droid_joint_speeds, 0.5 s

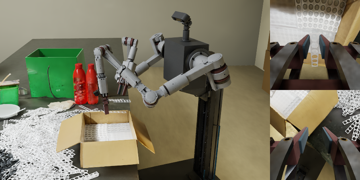R joints 157 -107 -116 -98 27 131 27, 429 26 190, 39 30 -87, 48 -87 -8, 31. L joints -154 -93 131 -76 -45 131 -46, 574 215 174, -8 8 -99, -12 -99 -7, 20. Camera 941 1678 839, -32 -88 -34, -94 34 0

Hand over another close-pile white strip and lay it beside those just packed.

[0.00, 0.00, 0.00, 0.00, 0.00, 0.00, 0.00, 0.59, 0.01, 0.10, -0.10, 0.05, -0.06, -0.02, 0.33, 0.77]
